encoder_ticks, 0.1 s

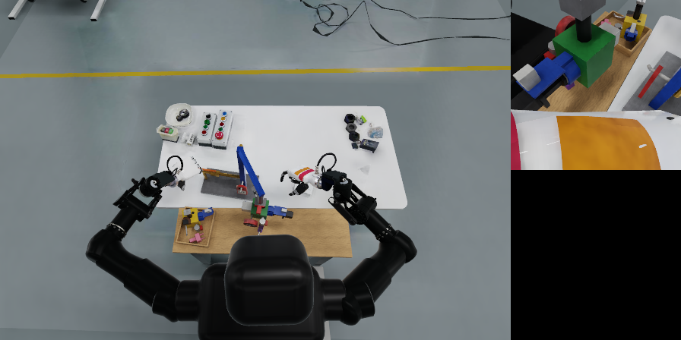R joints 48 -39 47 96 -80 38 -14, 409 -104 218, -35 68 -64, 87 50 6, 57, tips -72 102 182, -80 184 200, -69 120 144, -87 119 134, -108 124 126. L joints -68 57 -9 -80 124 -10 -23, 460 294 162, -12 4 -99, 81 -57 -13, 89, tips -2 117 175, -3 226 176, 17 144 132, 32 153 122, 53 161 116. Camera -15 8 1237, 44 1 -90, 1 -100 -1
2593,1606,2578,3139,1140,2475,1886,57,-72,102,182,-80,184,200,-69,120,144,-87,119,134,-108,124,126,1272,2693,1943,1137,3461,1929,1782,89,-2,117,175,-3,226,176,17,144,132,32,153,122,53,161,116

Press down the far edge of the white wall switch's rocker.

2601,1602,2550,3101,1061,2482,1928,66,-72,101,182,-80,185,200,-69,120,144,-87,119,134,-108,124,126,1272,2693,1943,1137,3461,1929,1782,94,-1,118,175,-3,225,177,17,144,132,32,153,122,53,161,116
